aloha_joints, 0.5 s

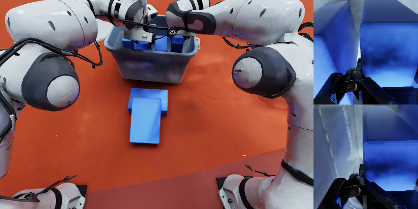R joints 11 50 9 -58 -17 120 31, 805 -178 207, 25 -6 -97, 18 98 -1, 71. L joints -23 51 -6 -56 9 121 -20, 762 29 208, 25 -5 -97, 21 98 0, 71. Camera 59 -7 710, 50 -4 -86, -4 -100 2
[-0.398, 0.893, -0.105, -0.972, 0.158, 2.114, -0.341, 0.81, 0.188, 0.872, 0.160, -1.008, -0.291, 2.090, 0.543, 0.81]

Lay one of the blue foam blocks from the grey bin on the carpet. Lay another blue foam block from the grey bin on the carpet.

[-0.371, 0.777, -0.123, -0.913, 0.124, 1.971, -0.328, 0.36, 0.174, 0.767, 0.173, -0.963, -0.243, 1.958, 0.496, 0.35]
